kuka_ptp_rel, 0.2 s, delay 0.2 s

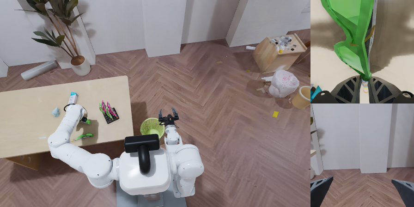R joints -109 -91 88 -101 0 0 0, 478 -179 75, 99 3 -13, 2 -100 -4, 85. L joints 18 -34 14 -59 24 0 -50, 499 539 27, 24 40 -89, -93 35 -10, 10. Camera -193 -44 1326, 51 -3 -86, -10 -99 -2

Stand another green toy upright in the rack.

L: PTP_REL {A1 0.89, A2 3.24, A3 -3.57, A4 -2.77, A5 -9.08, A6 0.01, A7 0.71}
L: GRIP(0.0)
